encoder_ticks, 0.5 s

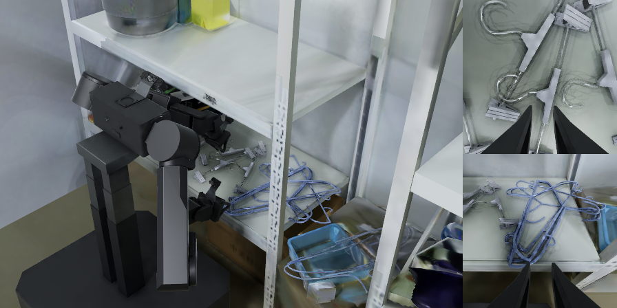R joints 40 35 34 -134 -7 -46 14, 194 -213 112, 91 2 -41, 2 -100 0, 23. L joints 54 -18 -82 99 65 84 -63, 439 63 79, 30 0 -95, 11 -99 3, 23. Camera -833 -1286 1410, 57 57 -59, 71 -70 0
2505,2445,2438,520,1967,1521,2211,23,2661,1847,1112,3169,2789,3002,1334,23

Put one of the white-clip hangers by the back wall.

2505,2445,2438,520,1967,1521,2211,24,2621,1769,1162,3189,2704,2987,1317,24
